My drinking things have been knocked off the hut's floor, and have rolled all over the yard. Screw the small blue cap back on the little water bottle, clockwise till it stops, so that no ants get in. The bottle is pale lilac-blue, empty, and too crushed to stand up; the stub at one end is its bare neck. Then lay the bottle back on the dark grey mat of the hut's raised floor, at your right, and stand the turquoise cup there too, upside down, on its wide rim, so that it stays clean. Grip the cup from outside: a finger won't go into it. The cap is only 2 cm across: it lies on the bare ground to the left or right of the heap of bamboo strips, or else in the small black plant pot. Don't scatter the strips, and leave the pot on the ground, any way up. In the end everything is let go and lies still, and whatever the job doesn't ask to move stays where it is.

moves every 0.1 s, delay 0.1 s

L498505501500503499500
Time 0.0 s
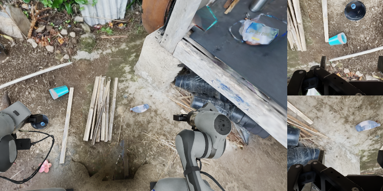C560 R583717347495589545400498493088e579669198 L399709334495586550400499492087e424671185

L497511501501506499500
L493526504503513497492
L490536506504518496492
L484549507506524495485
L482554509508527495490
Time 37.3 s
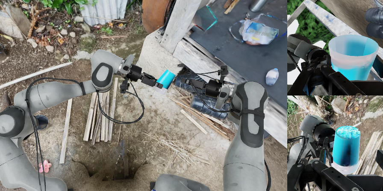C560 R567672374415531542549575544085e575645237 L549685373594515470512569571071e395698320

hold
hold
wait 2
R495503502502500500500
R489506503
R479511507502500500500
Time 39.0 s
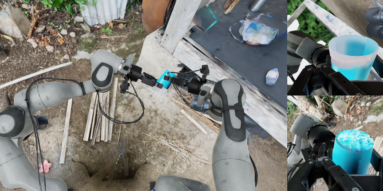C560 R551678380415529544549573547063e574645237 L549685373594515470512569571071e395698320

hold
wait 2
L500500500500500500516
L499500500500500500516
L499500500500500500516
L499500500500500500510
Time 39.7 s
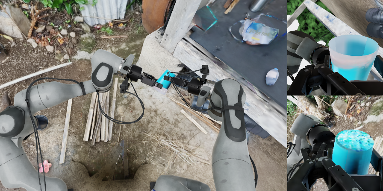C560 R551678380415529544549573547063e574645237 L549685373594515470512569571086e395698320

L492499503
L484498505
R507497502500501499490 L462495509
R514494504501503498490 L446494512
R532486508504508495490 L432497509
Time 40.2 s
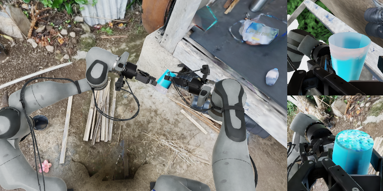C560 R552677381416529546550573547063e573645237 L540684376594515471511569571087e390698318

R544480510505511492490 L430501503
R555473511506513490490 L434503499
R558472512506514490490 L435503499
R561476518506515490490 L445503499
R561479520506514490490 L454502499
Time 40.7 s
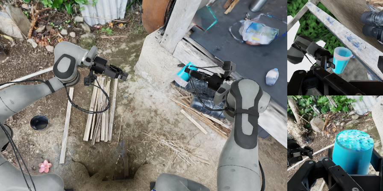C560 R582664388436534569572557539063e571645237 L502685379594515471511570571087e370702307

R561483527505514489490 L473501498
R561486530505514489490 L484500499
R560489534505515487490 L494500499
R559491536505516486490 L498499499
R558495539504516487490 Le500496499
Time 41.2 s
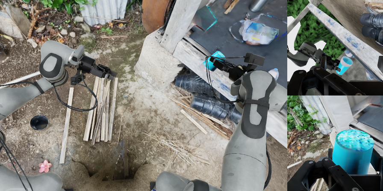C560 R614657403465537586591535521063e574643248 L494685379594515470511570571087e365703302

R556497541504515487490 Le500496499
R557499542504515487490
R556498543503515487490
R555498543503515488490
R556498543502515488490
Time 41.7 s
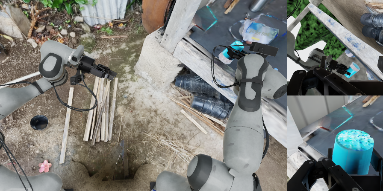C560 R640657421496536593599515499063e580642265 L494685378594515470512569571087e365703302

R549501537502514488490
R541504533502513489490
R526515523501507494490
R517525517
R510522508
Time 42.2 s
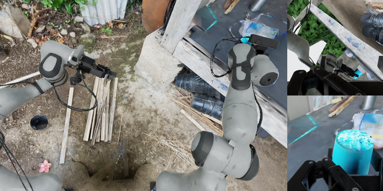C560 R661662438519533592598499480063e587647284 L494685378594515470512569571087e364703302

R505512504
R498503502
hold
hold
hold
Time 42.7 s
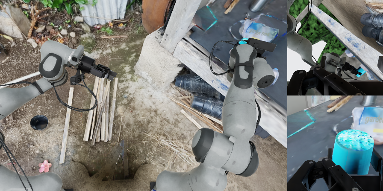C560 R663667439519533593598499480063e589648287 L494685378594514470512569571087e364703302

R500501500
R500503500
R500503500500500500525
R500503500500500500525
R500502500500500500525
R500500500500500500519
R499495495500500500510
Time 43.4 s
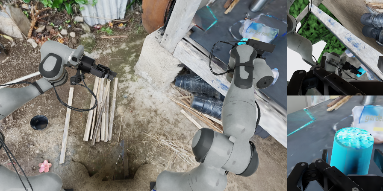C560 R663668439519532593598499480087e588647285 L494685378594514470512569571087e364703302

R497494489
R494487473
R491482462
R490474455
R489472455
